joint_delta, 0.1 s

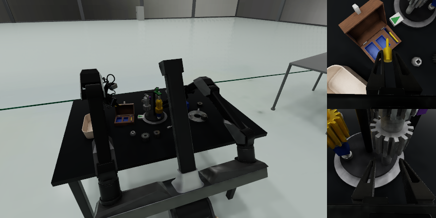R joints 18 127 -112 17 57 -58, 476 -38 62, 3 94 -34, 100 -2 4, 35. L joints 5 89 -82 30 -39 47, 419 258 157, 39 -56 -73, -80 -60 4, 14. Camera -512 246 680, 81 -25 -53, -29 -96 0

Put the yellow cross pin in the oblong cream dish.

R478440614471500449483 L543527446559511522486
